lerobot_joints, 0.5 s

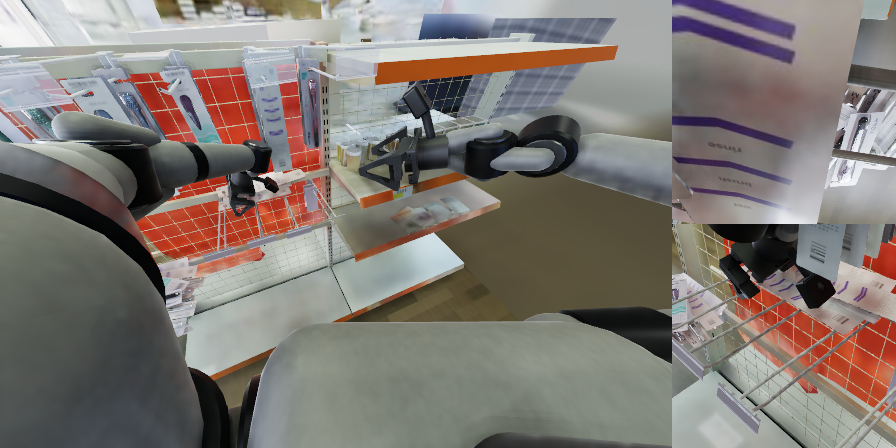R joints 42 116 86 -140 116 16 -18, 436 -12 1021, 36 88 -31, 92 -38 -1, 89. L joints -69 37 -74 -68 -21 52 -78, 559 377 805, -7 45 -89, -91 -39 -13, 90. Torso joints 619. Base. Camera 64 61 1222, 69 0 -72, -1 -100 0
{"right_j1.pos": 41.5, "right_j2.pos": 115.7, "right_j3.pos": 86.1, "right_j4.pos": -140.3, "right_j5.pos": 116.5, "right_j6.pos": 15.9, "right_j7.pos": -18.4, "right_grip.pos": 99, "left_j1.pos": -69.2, "left_j2.pos": 37.0, "left_j3.pos": -74.3, "left_j4.pos": -67.6, "left_j5.pos": -20.5, "left_j6.pos": 51.6, "left_j7.pos": -78.2, "left_grip.pos": 100, "t1.pos": 618.8, "forward.pos": 0.0, "left.pos": 0.0, "turn_left.pos": 0.0}

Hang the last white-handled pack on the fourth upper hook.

{"right_j1.pos": 41.5, "right_j2.pos": 115.7, "right_j3.pos": 86.1, "right_j4.pos": -140.3, "right_j5.pos": 116.5, "right_j6.pos": 15.9, "right_j7.pos": -18.4, "right_grip.pos": 99, "left_j1.pos": -68.9, "left_j2.pos": 37.0, "left_j3.pos": -74.3, "left_j4.pos": -67.6, "left_j5.pos": -20.6, "left_j6.pos": 51.6, "left_j7.pos": -78.1, "left_grip.pos": 100, "t1.pos": 618.8, "forward.pos": 0.0, "left.pos": 0.0, "turn_left.pos": 0.0}
